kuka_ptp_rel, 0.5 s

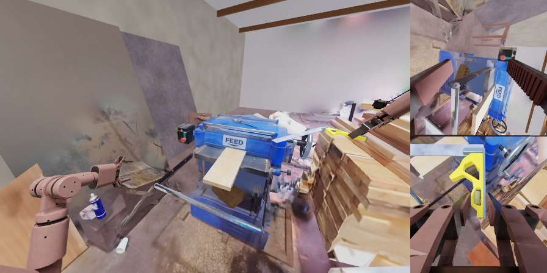R joints -10 18 88 -77 74 130 -11, 514 -540 1179, 51 16 -84, 37 -93 6, 25. L joints -112 -105 80 -131 1 87 -81, 636 386 936, 87 -20 -46, 45 -10 89, 80. Torso joints 0. Base. Camera 48 -1 1366, 92 1 -39, 0 -100 -1

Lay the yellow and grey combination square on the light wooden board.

R: GRIP(0.0)
L: GRIP(81.4)
SET_base({forward 1.8, left 7.8, turn_left 0.48})
